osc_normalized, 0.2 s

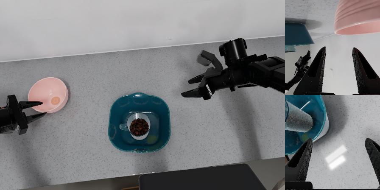R 388 -139 158, 16 71 -68, 75 -54 -39, 80. L 375 381 116, 40 -69 -60, 90 43 11, 41. Camera 130 44 728, 39 -4 -92, -10 -100 0

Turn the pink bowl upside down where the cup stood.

[0.000, 0.000, 0.000, 0.000, 0.000, 0.000, -0.61, 0.032, -0.060, -0.096, -0.079, -0.032, -0.002, 0.32]
